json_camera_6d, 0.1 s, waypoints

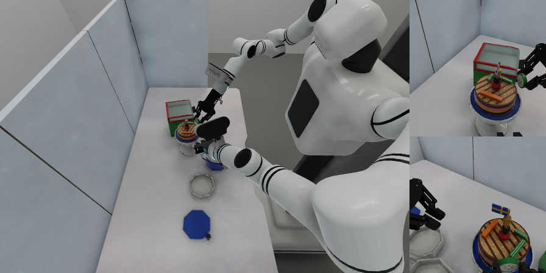R -23 -76 790, -54 80 26, -65 -60 48, 29. L -17 27 697, -37 -11 92, 87 -38 31, 16. Camera 730, 0 -64 -77
{"right": {"position": [-0.023, -0.076, 0.790], "rotation": [-0.535, -0.092, -0.840, -0.646, -0.596, 0.477], "gripper": 0.029}, "left": {"position": [-0.017, 0.027, 0.697], "rotation": [-0.313, -0.920, -0.237, 0.873, -0.377, 0.309], "gripper": 0.016}}

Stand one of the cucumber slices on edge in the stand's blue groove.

{"right": {"position": [-0.025, -0.072, 0.803], "rotation": [-0.541, -0.096, -0.835, -0.643, -0.593, 0.485], "gripper": 0.019}, "left": {"position": [-0.016, 0.026, 0.698], "rotation": [-0.317, -0.918, -0.238, 0.872, -0.380, 0.309], "gripper": 0.015}}
